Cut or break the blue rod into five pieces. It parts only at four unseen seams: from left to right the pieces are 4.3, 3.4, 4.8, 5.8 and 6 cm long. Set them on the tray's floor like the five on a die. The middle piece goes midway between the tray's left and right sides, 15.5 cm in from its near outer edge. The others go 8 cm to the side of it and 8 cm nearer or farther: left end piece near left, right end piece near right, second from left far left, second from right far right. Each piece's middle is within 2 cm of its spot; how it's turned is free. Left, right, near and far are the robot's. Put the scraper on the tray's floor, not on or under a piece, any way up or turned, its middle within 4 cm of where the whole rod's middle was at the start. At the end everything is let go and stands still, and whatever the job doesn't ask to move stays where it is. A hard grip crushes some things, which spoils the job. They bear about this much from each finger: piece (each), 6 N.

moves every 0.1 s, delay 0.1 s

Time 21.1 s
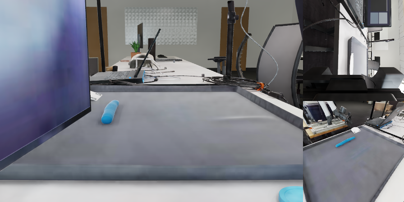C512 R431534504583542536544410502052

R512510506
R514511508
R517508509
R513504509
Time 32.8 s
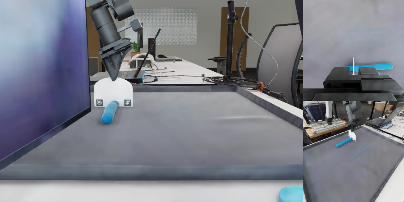C512 R473531467538592498498499400001

R500504512479500500499
R500506513477501501499
R501508509475502501499
R501508506475503502499
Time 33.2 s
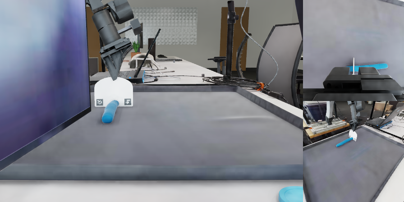C512 R473531471540590482502480402001

R501509505475504502499
R500510504475504502499
R500510503476504502499
R499509502477503502499
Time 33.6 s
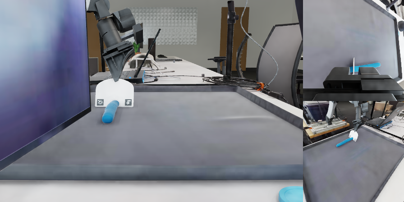C512 R474532475540583461502456410001

R498509501479503502499
R497508499480503502499
R497506497486503502499
R497504494491503502499
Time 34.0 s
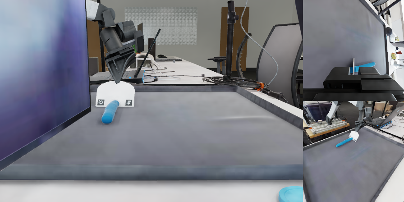C512 R475533477540573445501440420001

R497492494495503502499
R497481495496502502499
R497463497497502501499
R495450497497501501499
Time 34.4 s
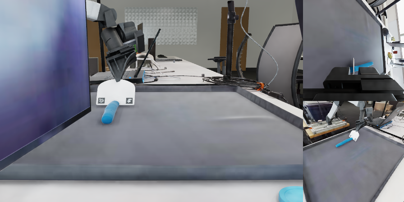C512 R475532477540572443500438422001

R493450490503501500499
R489459482507500501499
R484476471514499505499
R485478464521498504499
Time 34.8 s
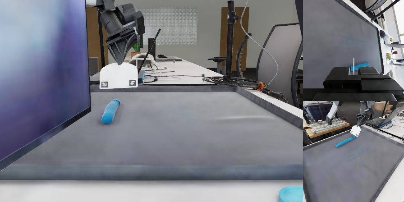C512 R477519479544572446496441419001

R490480458525497502499
R498484462528496499499
R502490470529494498499
R503496477529492499499
